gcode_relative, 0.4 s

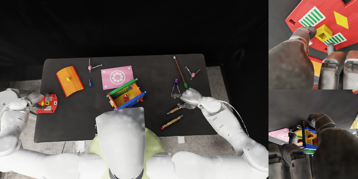R 356 -306 144, 16 34 -93, -82 -48 -31, 36, tips -43 -70 201, -39 -113 199, -20 -74 103, 1 -77 96, 20 -84 87. L 401 540 32, 0 -9 -100, 100 1 0, 35, tips -47 71 200, -44 114 200, -20 74 102, 0 76 96, 18 82 86. Camera 58 -20 1217, 33 -2 -94, -3 -100 1

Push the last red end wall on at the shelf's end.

T1 G91 G1 X0.0 Y0.0 Z0.0 A0.0 B0.0 C0.0 S38.4
T2 G91 G1 X0.1 Y0.4 Z-5.4 A0.0 B0.0 C0.0 S37.5
